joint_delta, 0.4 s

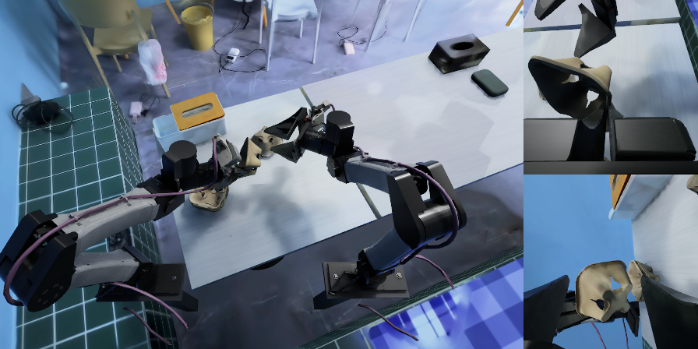R joints 18 92 43 34 -39 74, 348 -51 188, 52 83 -20, 0 -23 -97, 86. L joints -37 71 32 22 29 13, 252 26 173, 39 -89 -25, -92 -38 -9, 2. Camera -142 -7 858, 49 -2 -87, -1 -100 1

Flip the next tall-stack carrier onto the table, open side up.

R498557679244484212501 L390494587269342639498
